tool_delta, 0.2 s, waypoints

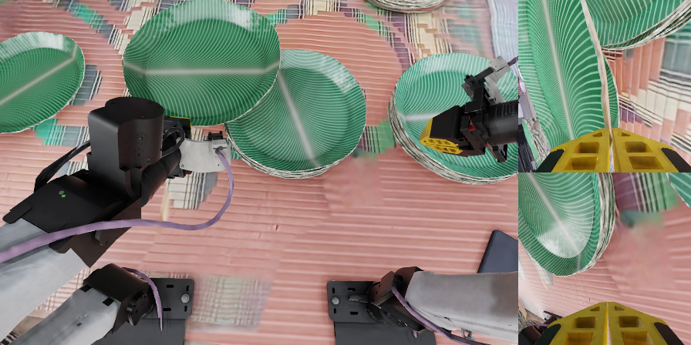R 277 390 205, -55 81 20, 75 59 -29, 0. L -141 407 235, 13 60 79, -6 80 -60, 1. Camera 557, -2 94 35, 100 2 0

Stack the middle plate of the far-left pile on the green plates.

R500500500 L570518496494508508499
